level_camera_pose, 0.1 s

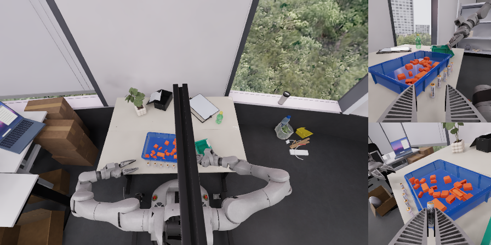R 70 1262 554, -82 47 32, 48 28 83, 12. L -342 1281 501, 87 27 41, 42 0 -91, 59. Camera 1378, 2 82 57, 100 -2 0
R517816388418547532548528583012 L414820375587527541542500409059

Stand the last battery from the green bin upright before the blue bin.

R513818381414534538547523585004
